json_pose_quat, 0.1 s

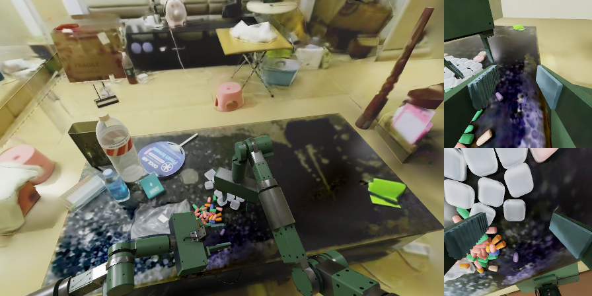R 539 -51 45, 0 -1 -100, -42 -91 0, 86. L 392 0 107, 30 -86 -42, -95 -33 0, 53. Base. Camera 139 -1 757, 69 0 -72, 0 -100 0
{"right": {"position": [0.539, -0.051, 0.045], "rotation": [0.002, 0.977, -0.215, 0.001], "gripper": 0.086}, "left": {"position": [0.392, 0.000, 0.107], "rotation": [0.314, 0.686, -0.489, 0.439], "gripper": 0.053}, "base": [0.000, 0.000, 0.000]}

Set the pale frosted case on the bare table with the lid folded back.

{"right": {"rotation": [0.002, 0.976, -0.216, 0.002], "gripper": 0.080}, "left": {"gripper": 0.052}}
